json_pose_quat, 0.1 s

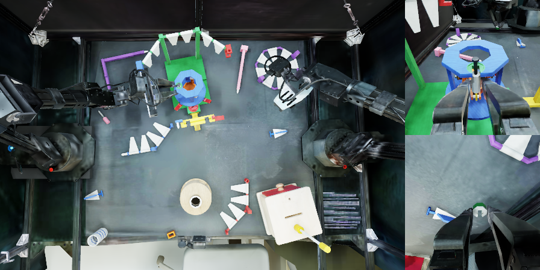R 160 -310 74, -8 -9 -99, 62 -79 2, 17. L 200 66 116, 19 -97 -14, -98 -19 0, 11. Camera -20 6 857, 9 -2 -100, -1 -100 2
{"right": {"position": [0.160, -0.310, 0.074], "rotation": [0.029, 0.944, 0.324, -0.052], "gripper": 0.017}, "left": {"position": [0.200, 0.066, 0.116], "rotation": [0.416, 0.582, -0.479, 0.509], "gripper": 0.011}}

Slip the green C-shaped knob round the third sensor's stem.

{"right": {"position": [0.171, -0.293, 0.085], "rotation": [0.026, 0.954, 0.295, -0.043], "gripper": 0.000}, "left": {"rotation": [0.417, 0.582, -0.479, 0.509], "gripper": 0.000}}
